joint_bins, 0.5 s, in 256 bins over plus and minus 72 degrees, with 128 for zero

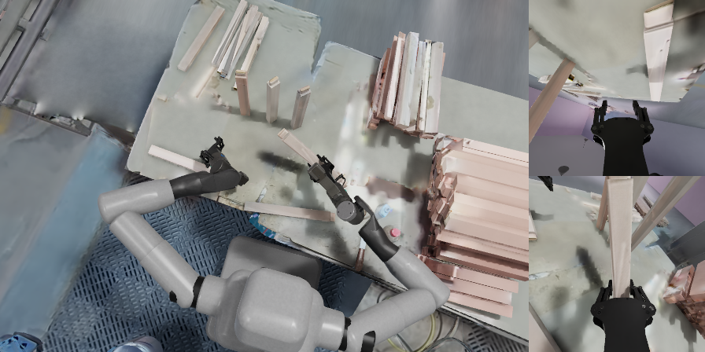R joints 58 50 -74 -112 47 35 -7, 505 -36 130, 67 53 -52, 74 -54 41, 36. L joints -104 59 117 -115 33 37 -80, 464 341 120, 47 44 -76, -84 50 -23, 61. Camera 125 50 1447, 21 5 -98, 26 -97 0

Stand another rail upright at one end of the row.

107 107 148 151 124 92 100 0 120 122 138 145 78 137 128 215
